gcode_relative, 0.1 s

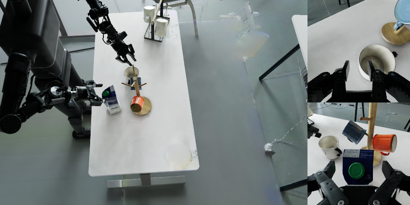R 322 -219 211, 79 32 -52, 38 -93 0, 89. L 459 42 117, 56 -43 -71, -60 -80 0, 40. Camera 562 -919 1443, 1 46 -89, 100 -3 0

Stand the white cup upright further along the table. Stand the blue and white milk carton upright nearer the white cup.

T1 G91 G1 X7.1 Y3.2 Z-9.2
T2 G91 G1 X5.4 Y-4.2 Z-8.7 A0.0 B0.0 C0.0 S39.7
